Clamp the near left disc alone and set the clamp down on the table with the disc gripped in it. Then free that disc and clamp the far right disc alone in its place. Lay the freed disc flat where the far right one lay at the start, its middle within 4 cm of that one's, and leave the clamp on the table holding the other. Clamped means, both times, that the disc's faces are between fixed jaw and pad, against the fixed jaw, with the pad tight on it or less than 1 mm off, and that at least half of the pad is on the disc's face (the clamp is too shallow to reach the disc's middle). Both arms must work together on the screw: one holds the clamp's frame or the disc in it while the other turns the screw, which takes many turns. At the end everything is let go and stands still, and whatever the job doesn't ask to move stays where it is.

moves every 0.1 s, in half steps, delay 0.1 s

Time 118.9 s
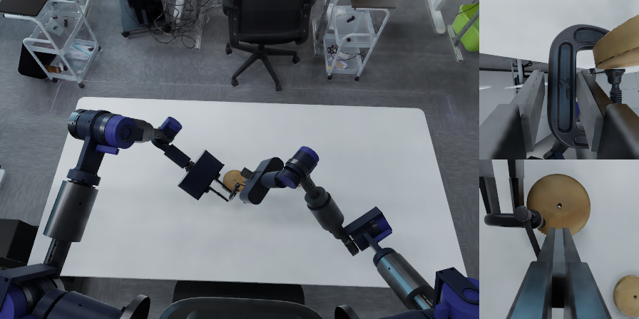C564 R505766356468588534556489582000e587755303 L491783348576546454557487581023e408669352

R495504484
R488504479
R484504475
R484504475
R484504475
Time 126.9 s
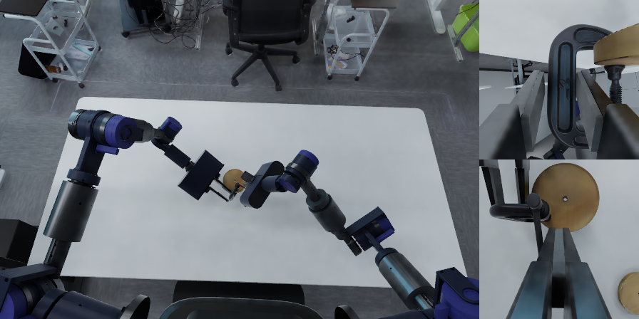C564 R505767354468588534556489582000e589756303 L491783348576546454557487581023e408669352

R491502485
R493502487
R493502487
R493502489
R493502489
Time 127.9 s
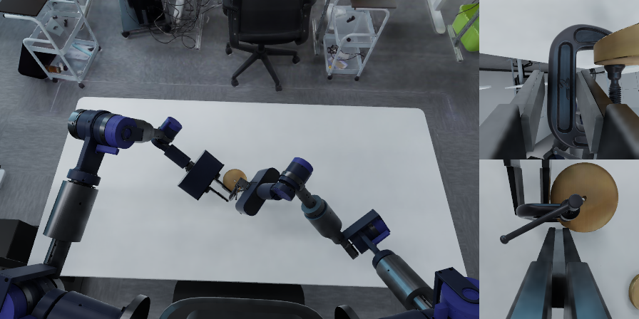C564 R501768348468589534556489582000e586757301 L491783348576546454557487581023e408669352

R492500499
R494500501
R494500501
R494498501
R496500500
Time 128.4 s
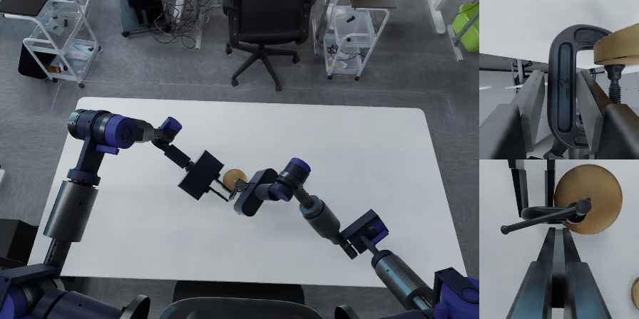C564 R500768348468589534556489582000e585756300 L491783348576546454557487581023e408669352

R496500500
R494500501
R494500499
R494498501
R494498501
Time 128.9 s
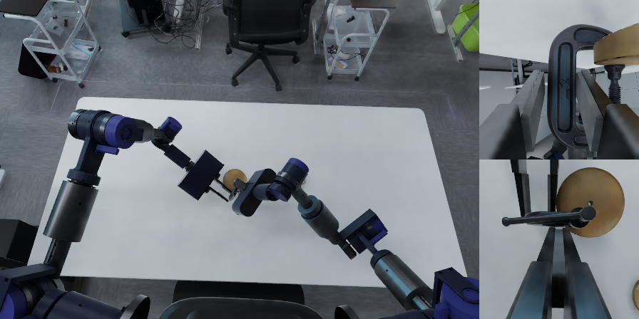C564 R499768348468589534556489582000e584756300 L491783348576546454557487581023e408669352

R496500500
R496500500
R496500500
hold
hold
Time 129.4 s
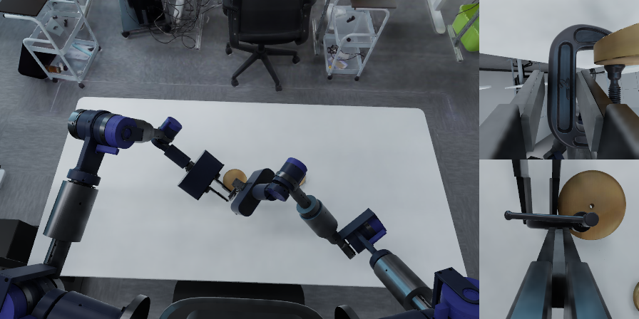C564 R498768348468589534556489582000e584756301 L491783348576546454557487581023e408669352

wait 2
R510496499
R522494498500498500500
R524496500
R516488501
R510478501
R506472501
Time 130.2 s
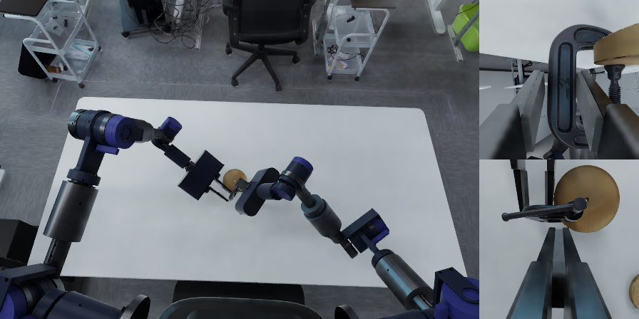C564 R501766348468589533555489583000e585756301 L491783348576546454557487581023e408669352

R504480502
R506480499500498500540
R510476499500500500540
R508484501500500500540
R514494505500500500524 L498504502507500509490
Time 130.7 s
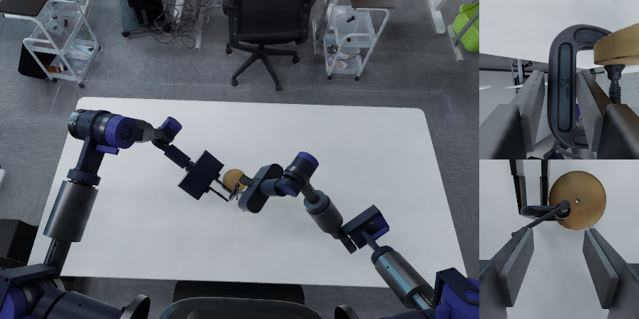C564 R503760348468589533555489583044e585753304 L491783348576546454557487581023e408668352

R523500508500500500510 L499508506516500519490
R525500510 L501506508515500517490
R523500510 L499508508518500521490
R523500510 L497510510522500526490
R525500508 L499508512522500526490
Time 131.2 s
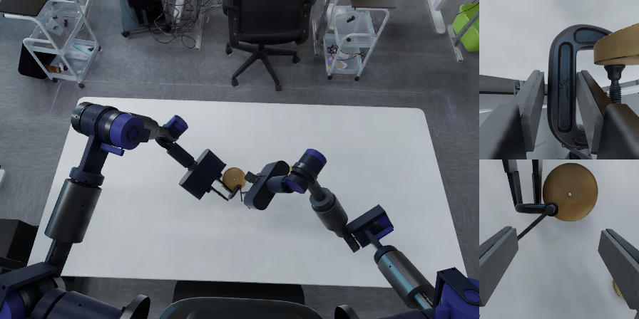C564 R508759350467588533555489583060e588754305 L491785350567564462559485580023e417657348

R525502508 L499508510522500526490
R525502510 L499510510525500528490
R525500510 L499510512525500528490e566448452
R525500510 L499510512525500528490e564456450
R525500510 L499508512525500528490
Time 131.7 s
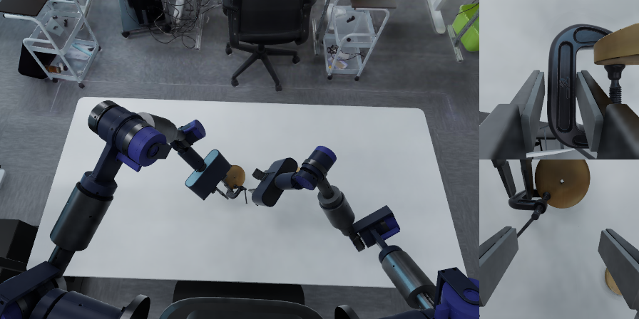C564 R514759353467588533555489583060e593754306 L490788352548585478562484577023e434643337

R525500510 L497508510525500528490
R525500508 L497510508525500528490e563476442
R525500508 L497510510525502528490e524480472
R525500510 L501508512524504526490
R523502510 L503508512522504524490
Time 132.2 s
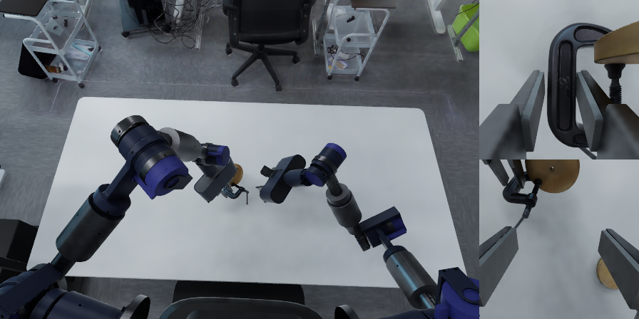C564 R520758355467588533555489583060e597754306 L489791355524597498564485576023e449636325

R521502508 L501508512522506524490
R521500508 L501510512524506526490
R521500508 L503510514526506528490
R525500508 L504514520529504530490e500540524
R527500510 L504518526529504530490e501556530
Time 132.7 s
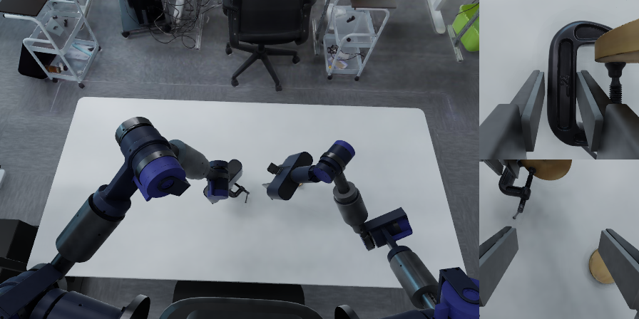C564 R526758358467588533555489583060e602755306 L488794359499598519567487573023e450639325

R517500507 L503512516515504515490
R516500505 L499512510507502509490
R521502506 L497514516509500511490e503538514
R521502508 L499516514509500511490e498544520
R519500508 L499514512509500511490
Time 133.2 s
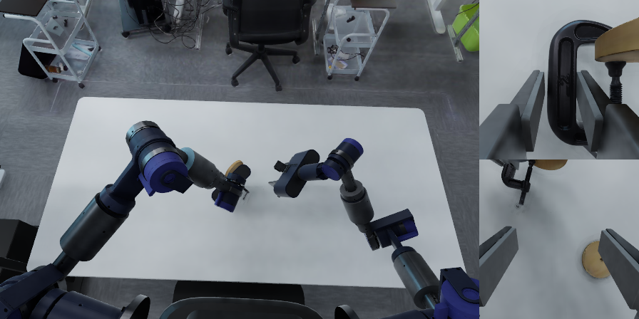C564 R531758359467588533555489583060e605755307 L488797363488595530570487570023e451648329

R519500506 L499514512509500511490
R519500506 L499514512509500509490e497542514
R514500505 L497512510507498507490e490540519
R510500503 L499512506505500506490
R508502503 L499512506
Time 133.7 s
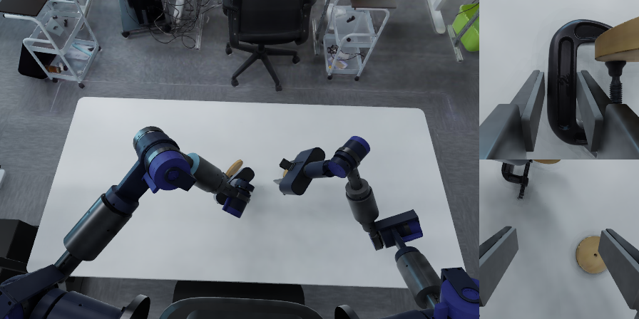C564 R535758361467588533555489583060e608755307 L487801366479591536571488569023e451658332

R508502503 L500512504502500504490e482536522
R506500501 L500510504e474544528
R506500501 L498512500502498502490
R506500501 L496510502502500504490
R504500502 L500508504e480536520
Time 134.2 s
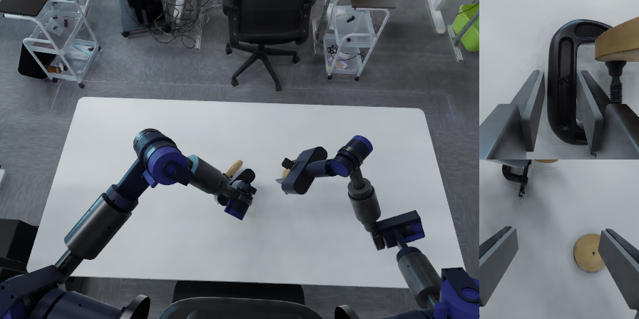C564 R537758362467589533555489583060e610755307 L487803367477589538571489569023e448666336

L500506502e466542529
L498508500
L500506500
L500506500e475536518
L500506500e466546523
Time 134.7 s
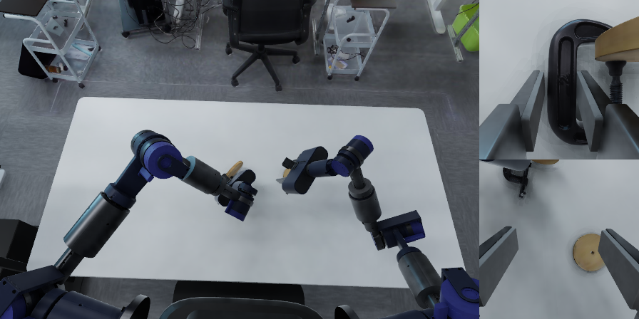C564 R537758362467589533555489583060e610755307 L487805367476589539572489569023e445672339

L498508498
L500506498
L500504500e477538512
L500504502e469548517
L498508500
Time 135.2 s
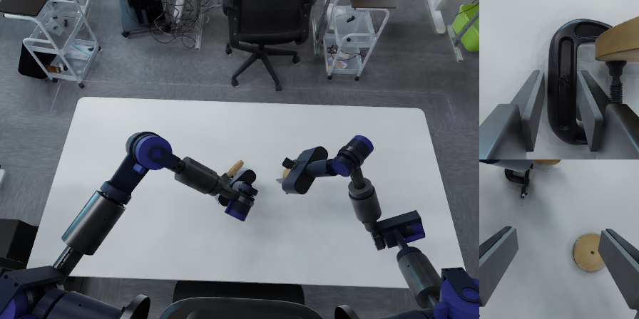C564 R537758362467589533555489583060e610755307 L487806367476589539572489569023e438680343

L500506500
L500504500e484532505
L500506500e481538508
L498506498
hold
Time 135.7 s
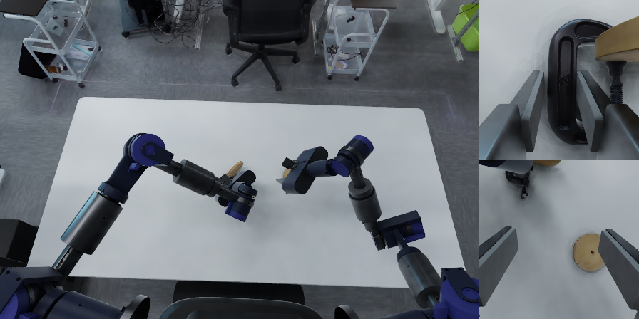C564 R537758362467589533555489583060e610755307 L487807368476589539572489569023e434687345

hold
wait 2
L500498500502500500514
L500498500502500500512
L500490498500500500506
L500482496e486504505
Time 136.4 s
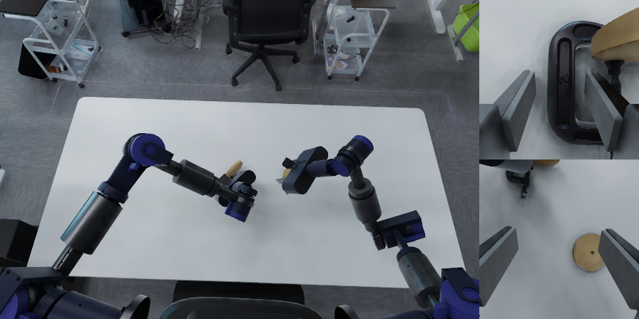C564 R537758362467589533555489583060e610755307 L487807368476589539571489569036e434687345

L500474498e485502507
L500472498
L500476496
L500476498
L500472496
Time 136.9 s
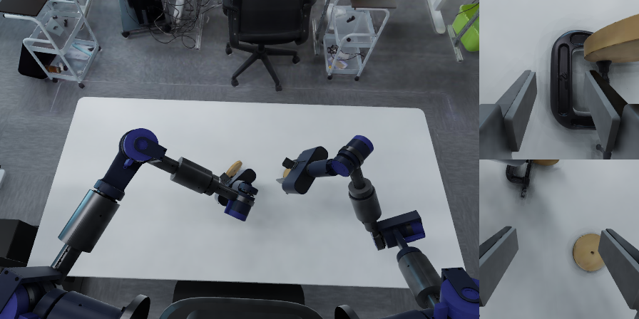C564 R537758362467589533555489583060e610755307 L487801367476589539572489569035e432685346

L500482498
L500494500
hold
hold
L500508500500498498500
L498516502500496496500
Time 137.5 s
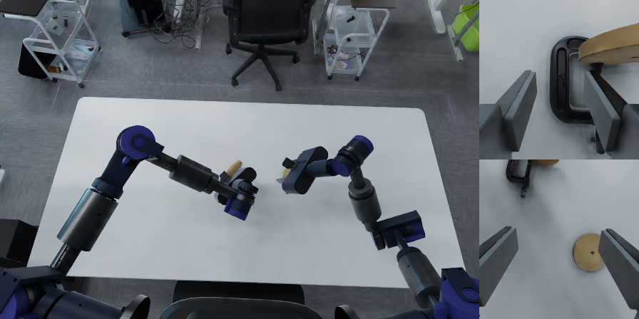C564 R537758362467589533555489583060e610755307 L487798366477589539571488569035e431683347

L498516502
L498514502502498498500
L500514502
L500514502500500498500
L500512502
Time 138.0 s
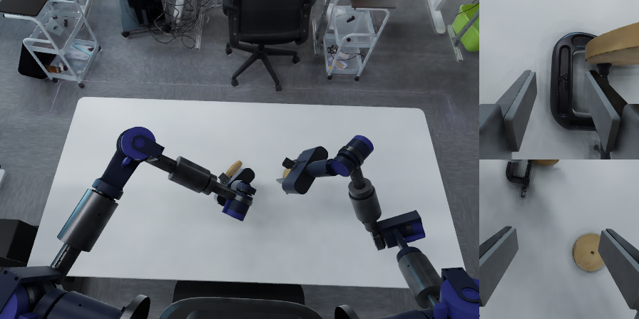C564 R537758362467589533555489583060e610755307 L487802367478589539570487570035e430685347

L500510500
L500510500500500498500
L500510502
L500508502
L500508500
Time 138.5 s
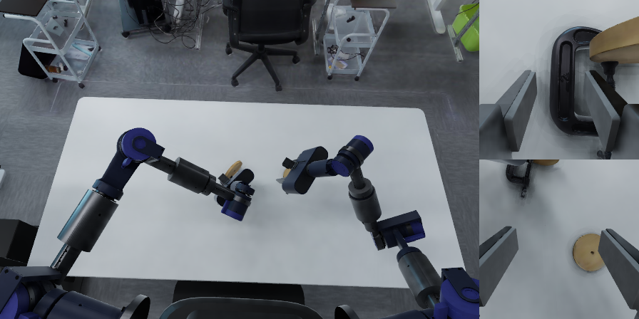C564 R537758362467589533555489583060e610755307 L487804367479590539569486571035e430687347

L500506500e494516501
L500506500e492516501
L500506500
L500504502
L500504502
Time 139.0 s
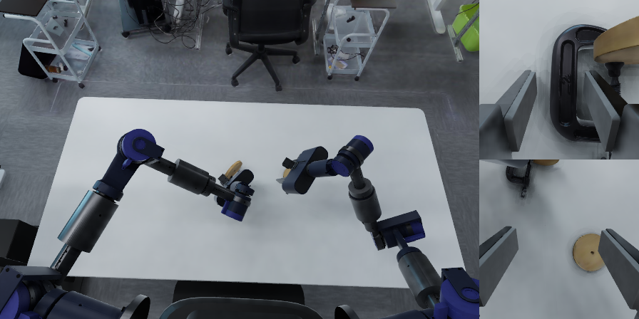C564 R537758362467589533555489583060e610755307 L487806367479590539569486571035e429690347

L502504500
L502506500
L500506502
L500504500
L500504500
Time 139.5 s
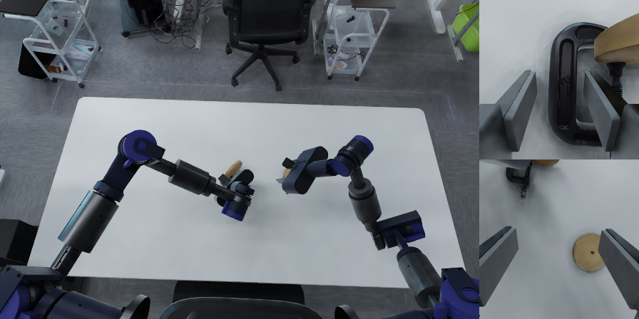C564 R537758362467589533555489583060e610755307 L487807368479590539569486571035e429691347

L500504502
L500504502
hold
hold
Le494510501
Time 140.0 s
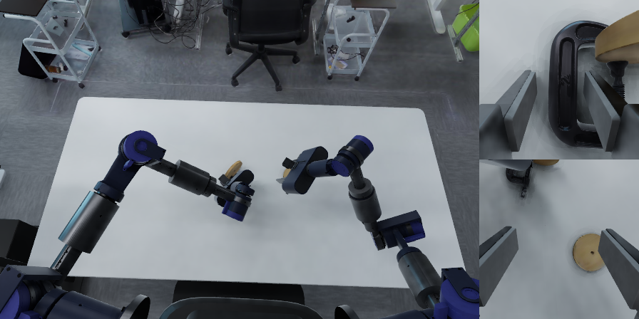C564 R537758362467589533555489583060e610755307 L487808368479590539570486570035e429691346

Le494510501
hold
hold
hold
L502502500500498498466
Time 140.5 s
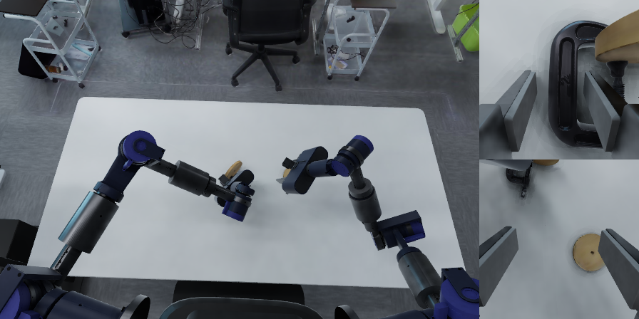C564 R537758362467589533555489583060e610755307 L487808368479590539570486570035e429693346

L502502500500498498466
L502500500502498498478
L500500498500500500478
L500500500500500500478
hold
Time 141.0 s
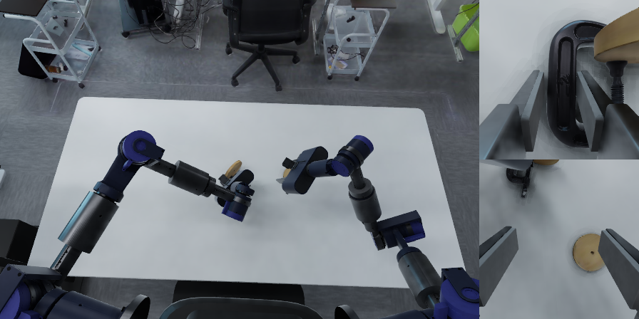C564 R537758362467589533555489583060e610755307 L487808368479590539569485571023e428692347

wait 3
L502488496496500496490
L503476494491500493490
L504472496491500491490
L504480500493500493490
L506484495489500489490e477464512
